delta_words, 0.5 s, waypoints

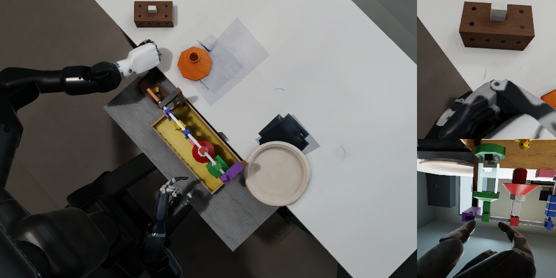R -57 979 -41, 84 17 51, -53 7 85, 32, tips -13 83 178, -16 135 188, -23 87 125, -40 84 125, -57 84 116. L -201 1056 407, -3 81 59, 100 -2 7, 38, tips 21 92 170, 22 153 175, 26 104 118, 46 107 114, 62 108 107. Camera 1102, 0 100 10, 100 0 0

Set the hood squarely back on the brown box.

R right 0 open 3t500501500i500499500 L right 11 up 31 away 113 tipaway 24 cw 3 tipleft 1 open 7t500500500i500500500
